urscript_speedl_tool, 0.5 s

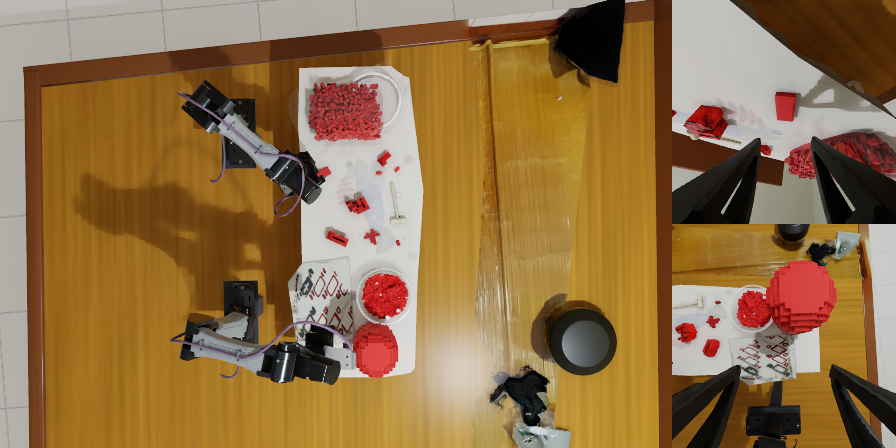R -66 1704 -324, 46 89 0, 0 0 -100, 90. L -124 1930 148, 40 91 10, -52 14 84, 51. Camera 1996, -4 100 0, 100 4 0

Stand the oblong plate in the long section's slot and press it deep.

speedl(in_tool([0.000, 0.000, 0.000, 0.00, 0.00, 0.00]), a=5) # right
rq_move(0) # right
speedl(in_tool([0.014, 0.000, 0.022, 0.00, 0.00, 0.00]), a=5) # left
rq_move(114) # left
